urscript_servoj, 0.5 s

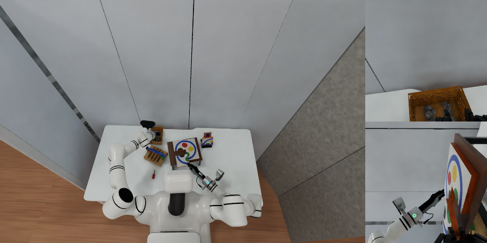R joints 10 98 -165 -60 -140 59 263, 323 -46 148, 67 74 -1, -1 0 -100, 11. L joints -61 -88 155 50 -57 -26 -53, 584 206 112, 64 -7 -77, -12 -99 0, 29. Camera -158 -34 1384, 55 3 -83, 4 -100 -1
servoj([0.1758, 1.7174, -2.8743, -1.0428, -2.4374, 1.0216, 4.5946]) # right
rq_move(210) # right
servoj([-1.0582, -1.5384, 2.7058, 0.8677, -0.9990, -0.4551, -0.9257]) # left
rq_move(136) # left

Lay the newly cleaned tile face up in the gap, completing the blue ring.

servoj([0.2073, 1.8223, -2.8841, -0.8396, -2.4529, 1.0963, 4.6531]) # right
rq_move(255) # right
servoj([-0.6697, -1.2623, 2.6541, 1.6215, -0.1409, -0.5446, -1.1281]) # left
rq_move(105) # left
